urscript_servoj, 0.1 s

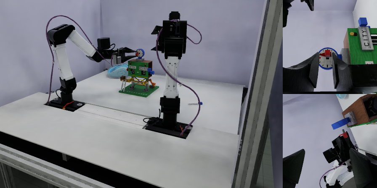R joints 18 77 75 -24 -27 88, 342 -75 331, 61 69 -40, -40 -17 -90, 90. L joints -24 82 37 47 52 89, 327 40 253, 24 -97 2, 2 -2 -100, 25. Camera -878 -591 513, 84 41 -36, 44 -90 0
servoj([0.3163, 1.3499, 1.3058, -0.4196, -0.4779, 1.5325]) # right
rq_move(16) # right
servoj([-0.4136, 1.4282, 0.6493, 0.8212, 0.9153, 1.5541]) # left
rq_move(190) # left

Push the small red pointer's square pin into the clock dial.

rq_move(15) # right
servoj([-0.4082, 1.4378, 0.6747, 0.7930, 0.9162, 1.5518]) # left
rq_move(255) # left
